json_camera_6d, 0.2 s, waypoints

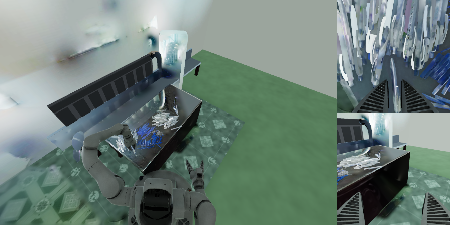R 216 407 1169, 3 -46 89, 100 4 -2, 119. L -362 357 1389, -2 65 76, 88 -35 32, 25. Camera 1316, 2 -64 -76
{"right": {"position": [0.216, 0.407, 1.169], "rotation": [0.026, -0.886, -0.464, 0.999, 0.039, -0.019], "gripper": 0.119}, "left": {"position": [-0.362, 0.357, 1.389], "rotation": [-0.474, -0.674, 0.567, 0.881, -0.348, 0.321], "gripper": 0.025}}

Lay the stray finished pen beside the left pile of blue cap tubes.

{"right": {"position": [0.216, 0.407, 1.169], "rotation": [0.026, -0.885, -0.464, 0.999, 0.039, -0.019], "gripper": 0.119}, "left": {"position": [-0.362, 0.356, 1.389], "rotation": [-0.473, -0.674, 0.567, 0.881, -0.348, 0.321], "gripper": 0.000}}
